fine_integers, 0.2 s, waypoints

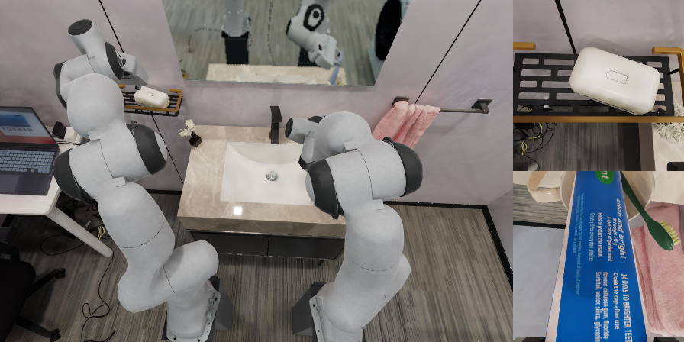R 543 -301 238, 15 -88 -45, 99 17 1, 58. L 643 548 386, 23 0 -97, 0 -100 0, 78. Camera -148 15 1136, 52 4 -85, 6 -100 -1
54285,-30129,23820,13863,16387,-8519,5811,64305,54799,38630,-31178,-25,-3655,7782

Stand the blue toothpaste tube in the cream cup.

54702,-30272,19981,14109,16139,-8610,5190,64286,54795,38647,-31171,-27,-3679,7800
